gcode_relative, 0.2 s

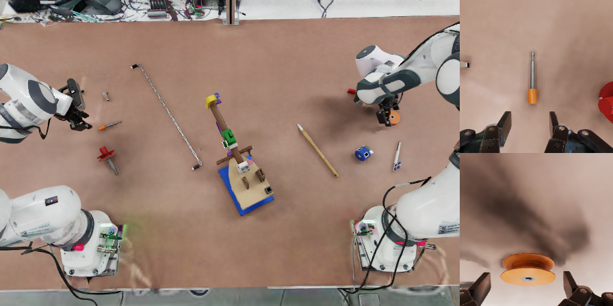R 436 -665 17, -38 -59 -71, 85 -53 -1, 84. L 400 576 91, 9 -19 -98, -91 -41 0, 46. Camera -85 18 1042, 34 0 -94, -1 -100 -1

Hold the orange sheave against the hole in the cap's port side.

T1 G91 G1 X-0.4 Y0.0 Z1.0 A0.1 B-0.3 C0.1 S44.4
T2 G91 G1 X0.0 Y0.0 Z0.0 A0.0 B0.0 C0.0 S45.2
